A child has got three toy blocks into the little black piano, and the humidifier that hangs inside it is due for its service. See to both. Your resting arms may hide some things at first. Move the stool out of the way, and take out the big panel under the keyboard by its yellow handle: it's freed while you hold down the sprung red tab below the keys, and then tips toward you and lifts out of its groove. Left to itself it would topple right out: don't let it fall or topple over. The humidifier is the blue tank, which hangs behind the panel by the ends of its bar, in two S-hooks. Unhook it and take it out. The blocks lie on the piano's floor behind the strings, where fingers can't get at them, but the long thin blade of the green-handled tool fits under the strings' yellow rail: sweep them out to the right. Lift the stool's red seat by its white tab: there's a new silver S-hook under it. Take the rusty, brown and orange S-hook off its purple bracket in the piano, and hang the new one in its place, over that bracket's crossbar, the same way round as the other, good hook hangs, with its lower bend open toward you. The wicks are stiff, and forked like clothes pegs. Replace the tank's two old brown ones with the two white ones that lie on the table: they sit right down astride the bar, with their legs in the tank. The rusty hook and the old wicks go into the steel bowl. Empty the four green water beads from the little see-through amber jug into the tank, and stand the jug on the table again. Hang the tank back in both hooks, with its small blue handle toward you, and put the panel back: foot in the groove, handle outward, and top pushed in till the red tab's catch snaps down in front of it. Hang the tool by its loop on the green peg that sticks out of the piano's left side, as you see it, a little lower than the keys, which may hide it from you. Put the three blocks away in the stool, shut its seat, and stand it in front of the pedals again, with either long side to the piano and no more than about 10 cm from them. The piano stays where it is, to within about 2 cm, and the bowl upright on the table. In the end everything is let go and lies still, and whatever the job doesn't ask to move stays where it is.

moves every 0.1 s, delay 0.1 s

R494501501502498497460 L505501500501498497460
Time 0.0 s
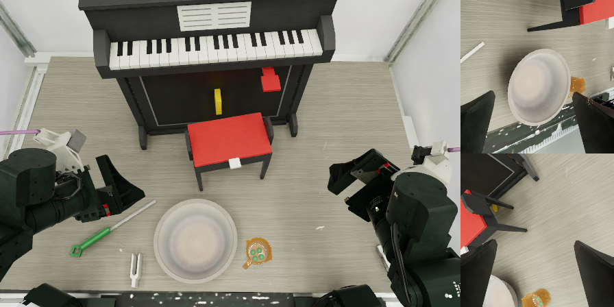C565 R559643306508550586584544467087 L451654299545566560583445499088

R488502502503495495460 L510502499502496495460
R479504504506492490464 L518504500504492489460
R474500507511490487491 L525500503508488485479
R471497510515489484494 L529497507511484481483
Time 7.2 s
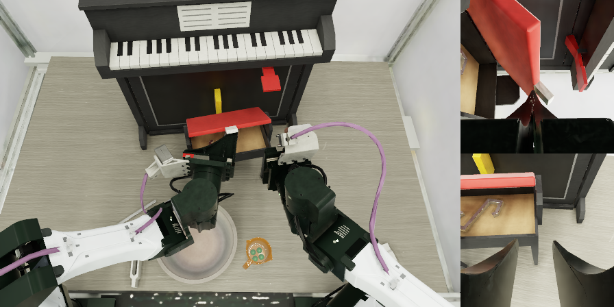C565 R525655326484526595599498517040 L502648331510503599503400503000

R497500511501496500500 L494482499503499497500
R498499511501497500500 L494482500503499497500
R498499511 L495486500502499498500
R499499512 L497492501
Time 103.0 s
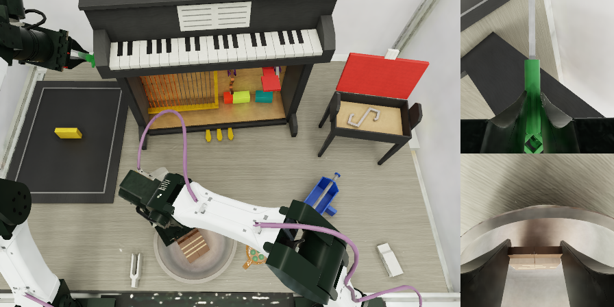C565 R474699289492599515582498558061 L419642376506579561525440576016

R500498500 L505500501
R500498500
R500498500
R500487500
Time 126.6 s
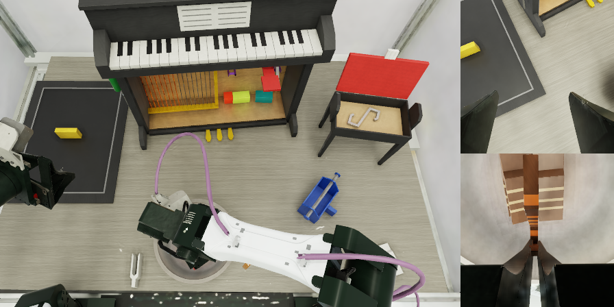C565 R486696274491599514581499559008 L417646311534549580592501460080

R502509499
R502508499
R503508499
R504508499
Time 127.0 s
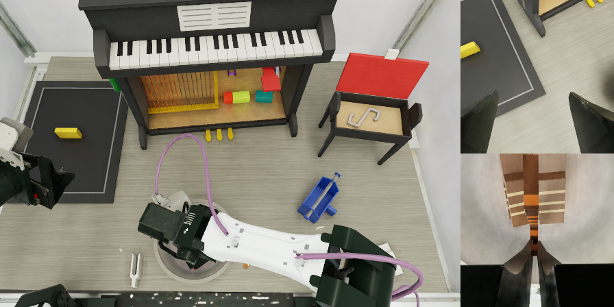C565 R485697274490598515581499559008 L417646311534549580592501460080

R503506499
R501503500
hold
hold
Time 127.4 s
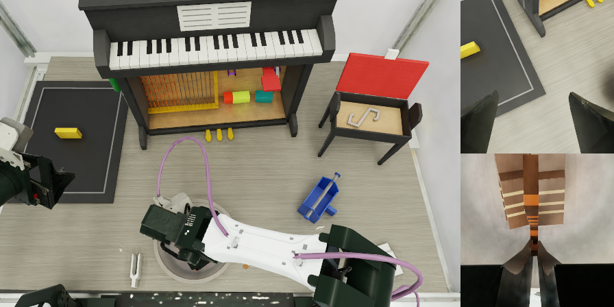C565 R486699274491599514581499559008 L417646311534549580592501460080

hold
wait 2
R501500500500500499523
R501500500500500499523
R501500500500500499521
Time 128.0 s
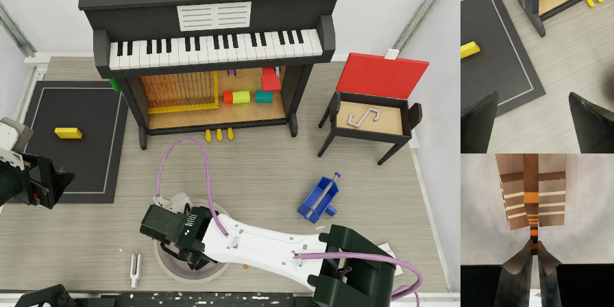C565 R486699274491599514581499559018 L417646311534549580592501460080

hold
hold
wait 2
R501488500
R501477500
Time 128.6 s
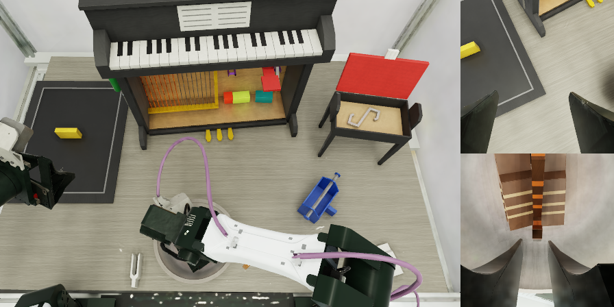C565 R486699274492599514581498559030 L417646311534549580592501460080

R501460502
R500444504
R511443510504503503500
R525447515506505503500
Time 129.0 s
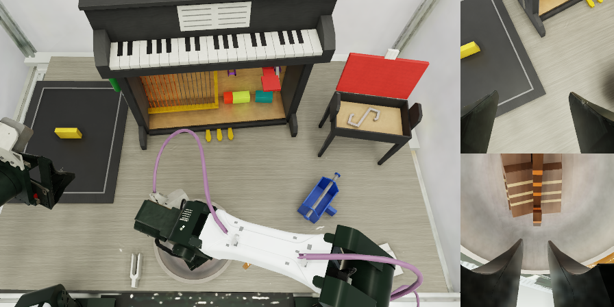C565 R486691274493599514581498559030 L417646311534549580592501460080

R539459521507507503520
R544467528509509503520
R546478531509509502515
R535487521507505500500
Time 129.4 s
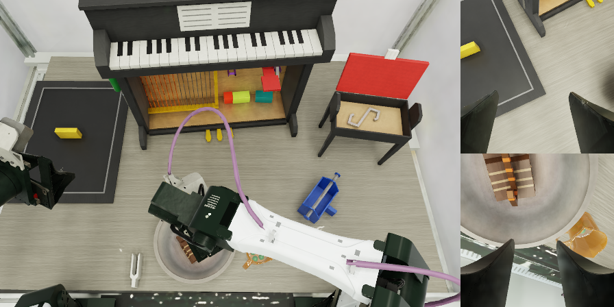C565 R494680280491598520585498552049 L417646311534549580592501460080

R533488522507504501500
R533487523508504501500
R540486528509505502500
R531485525509504503500
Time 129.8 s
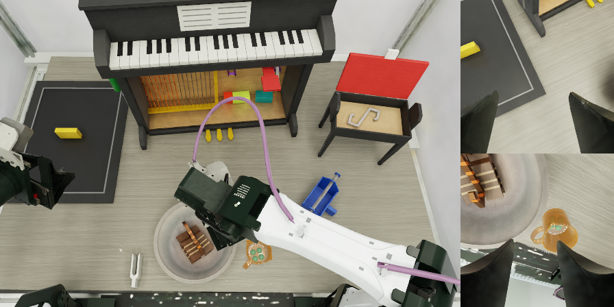C565 R504678285493597524589495546050 L417646311534549580592501460080

R530485524510504503500
R530486525510504503500
R537486529511505503500
R530486526510504503500
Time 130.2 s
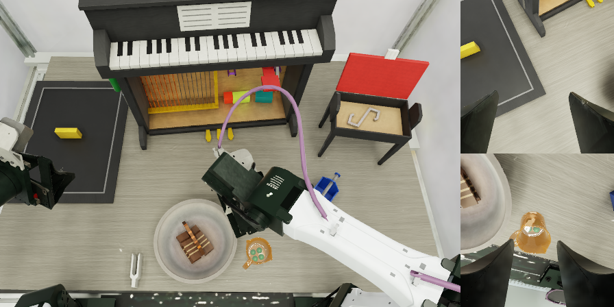C565 R514675291494595530592493539050 L417646311534549580592501460080

R529485526511503503500
R529486526511503503500
R535486530511505503500
R529487525510504502500
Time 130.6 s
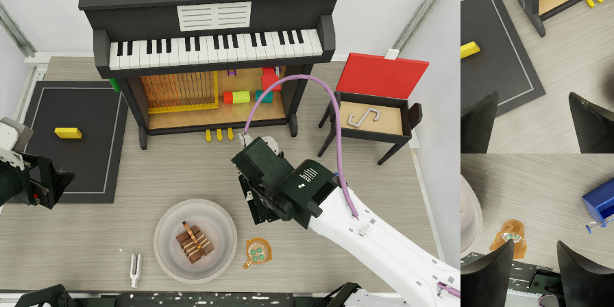C565 R524672298495593536594492532050 L417646311534549580592501460080

R527485525511503503500
R528486526511503502500
R535485530512504503500
R527486525511503503500
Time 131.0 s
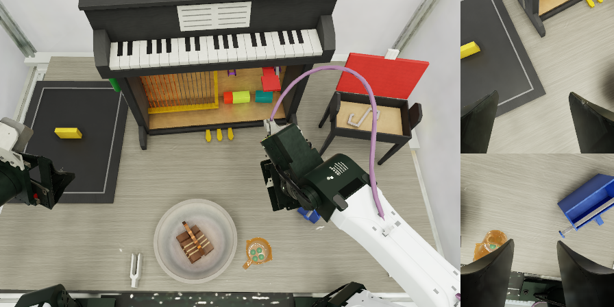C565 R533669305498591542597491524050 L417646311534549580592501460080

R525486524511502503500
R525485525511501503500
R531484529512503504500
R525485525511502503500
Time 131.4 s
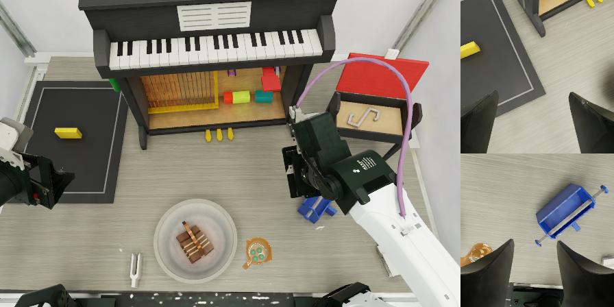C565 R543667311500588548598490517050 L417646311534549580592501460080

R523484525512501504500
R524482527512501503500
R532480531513503504500
R525481527512502503500
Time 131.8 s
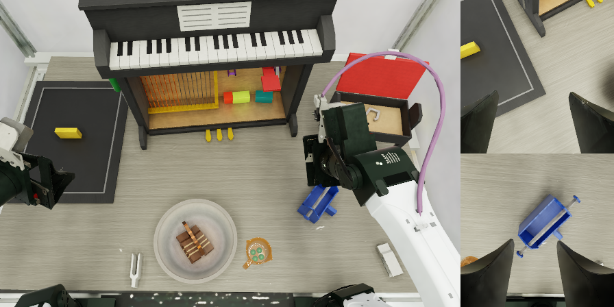C565 R553665316503586552599491509050 L417646311534549580592501460080

R523479529514501503500
R523476533515501503500
R530474538516503503500
R526475534514502502500
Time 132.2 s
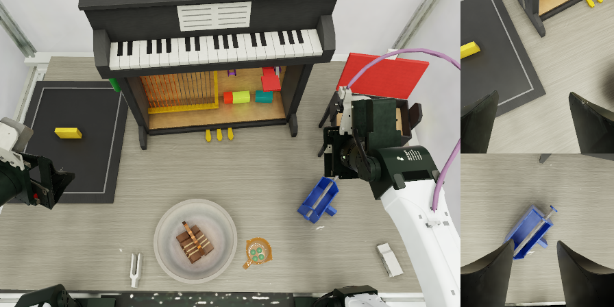C565 R562664321505583556600493502050 L417646311534549580592501460080

R524475535515501502500
R526474535515501501500
R532472537516503501500
R527473534515502501500
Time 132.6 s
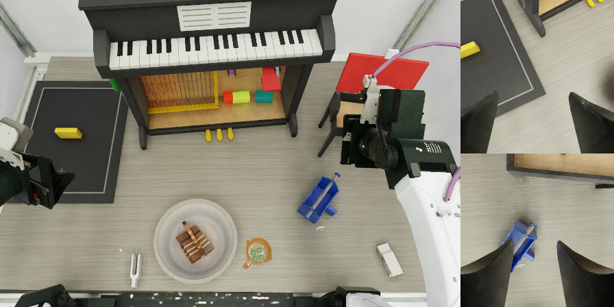C565 R571661327508580560600494495050 L417646311534549580592501460080

R522474532515501501500
R518475529514500500500
R519475528514500500500
R518475526513500500500
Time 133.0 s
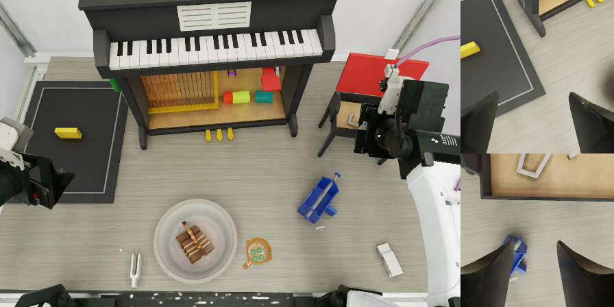C565 R578659333510577563599496489050 L417646311534549580592501460080

R515476524512499499500
R513476522512499499500
R511477521511499499500
R511478520511499499500
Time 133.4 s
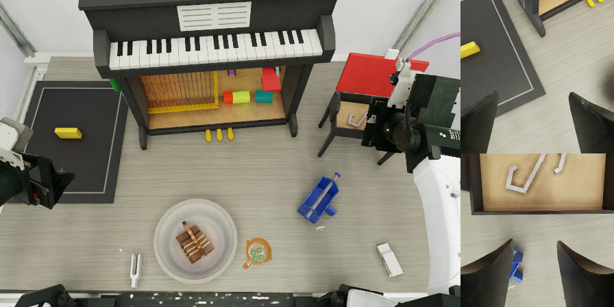C565 R582658336511575565599497487050 L417646311534549580592501460080

R512478520511499499500
R512478519511499499500
R510478517511499499500
R507479516510498498500
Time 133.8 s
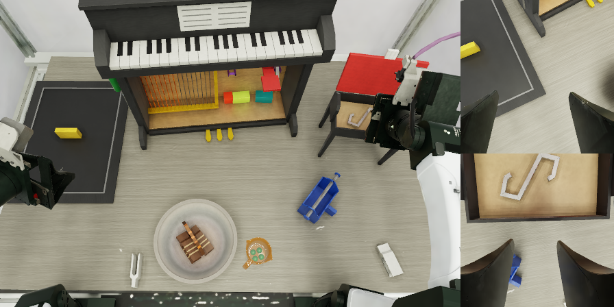C565 R584658338512574566599498485050 L417646311534549580592501460080

R505479515510497498500
R504480514510497498500
R504480514509497498500
R504480514509498498500
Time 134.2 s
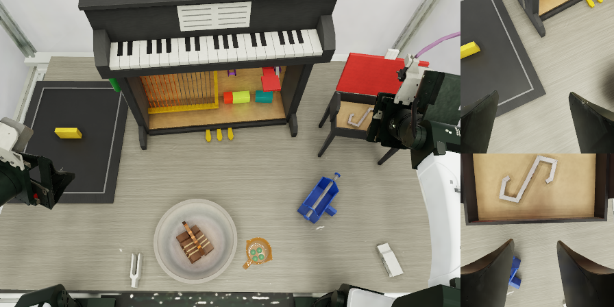C565 R585657338512573567599498485050 L417646311534549580592501460080

R504482512508498498500
R503487509506499499500
R502494504503499499500
R500498501
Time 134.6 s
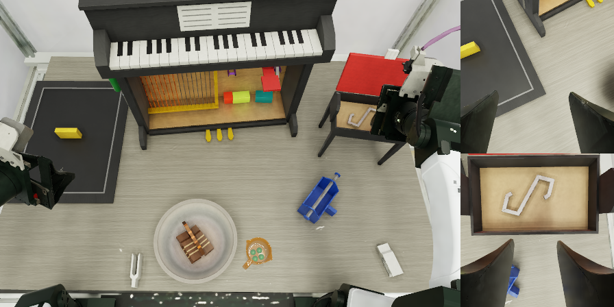C565 R586653342512568572599498486050 L417646311534549580592501460080

hold
hold
hold
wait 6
R501501509499503501474
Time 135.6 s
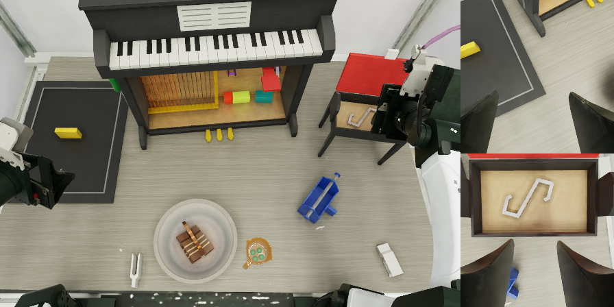C565 R586652342512567573599497487050 L417646311534549580592501460080

R502501519499506501474
R503503533498510501481
R503508542497513502500
R502510537496513502500
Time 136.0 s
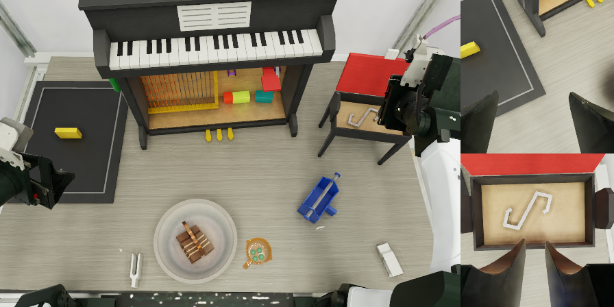C565 R587651349514567573599497484024 L417646311534549580592501460080

R504517530497513502500
R505523523497513502500
R504529515498511501500
R504532513499508501500
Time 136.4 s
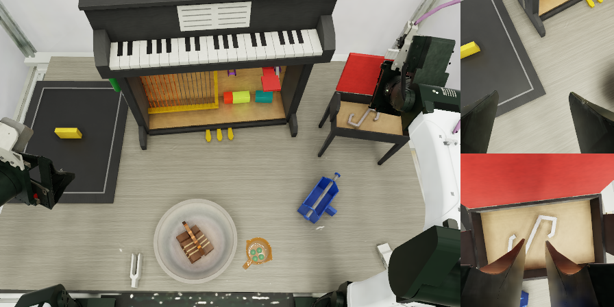C565 R587656358520570569597497475024 L417646311534549580592501460080

R503523508501506500500
R502525503500504500500
R501527502500504501500
R501529501499503501500
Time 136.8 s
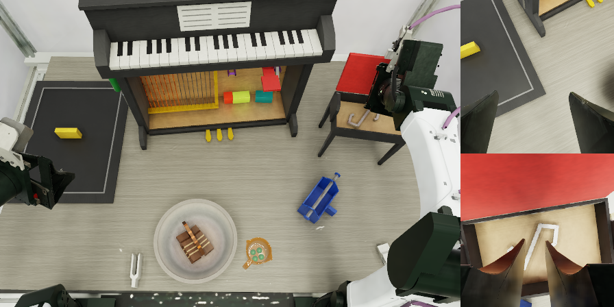C565 R588661360522569569596498472024 L417646311534549580592501460080

R500524500499503501500
R500521501
R500520501
R500522500499503501500
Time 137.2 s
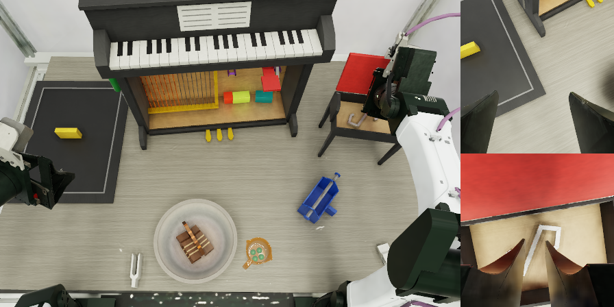C565 R588664361522569569596498471024 L417646311534549580592501460080

R500524499498503501500
R500523499498503501500
R500524499498502500500
R500522498498502500500
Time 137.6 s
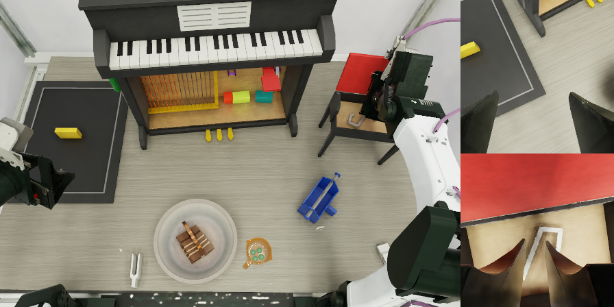C565 R588667361522568570596498471024 L417646311534549580592501460080

R500519498497502500500
R500516498497502500500
R500515498497502500500
R500514498498502500500
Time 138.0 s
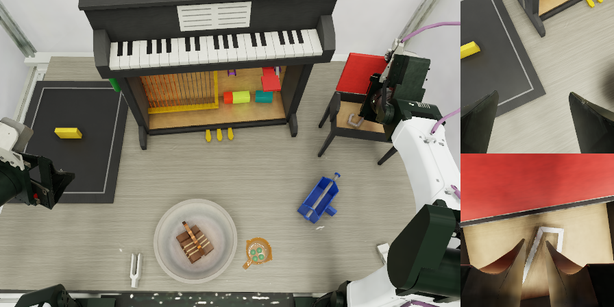C565 R588668361522568570596498471024 L417646311534549580592501460080

R500514498498502500500
R500513498497502501500
R499510498498502501500
R500505499
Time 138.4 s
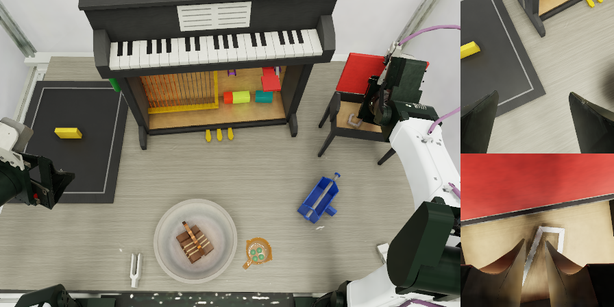C565 R588671361523569568595498470024 L417646311534549580592501460080

R500501499
R500501498
R500501498
R500501498
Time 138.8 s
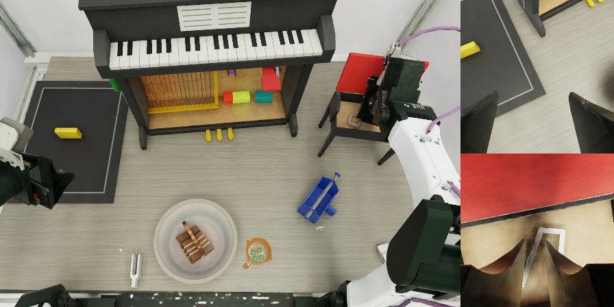C565 R588671361524569568595498469024 L417646311534549580592501460080

R499501498
R499501498
R500501498
R500501498
R499501498
R499501498
R499501498499499500476
R500501498499499500476
R499501498499499500485
R498501498
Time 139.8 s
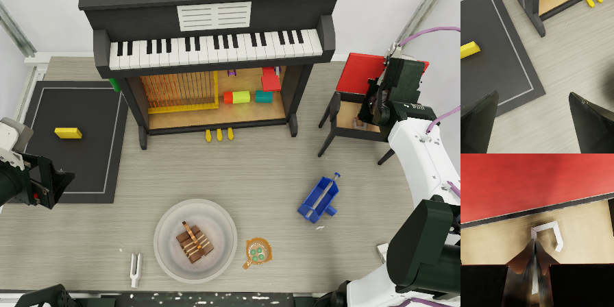C565 R589671361525569568595497468005 L417646311534549580592501460080

R498501498
R498501498
R498494498
R499486498
R498478498
R498470498
